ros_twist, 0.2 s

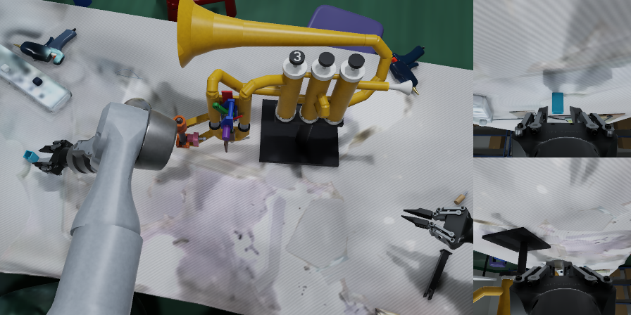R 437 -262 157, 25 84 -48, -96 28 -1, 13. L 434 681 37, 5 86 -51, -100 5 -1, 38. Camera 95 58 1046, 41 9 -91, 21 -98 0

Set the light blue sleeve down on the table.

right_twist: {linear: {x: 0.000, y: 0.000, z: 0.000}, angular: {x: 0.00, y: 0.00, z: 0.00}}
right_gripper: {position: 0.014}
left_twist: {linear: {x: 0.000, y: 0.043, z: -0.028}, angular: {x: -0.01, y: -0.01, z: -0.02}}
left_gripper: {position: 0.038}
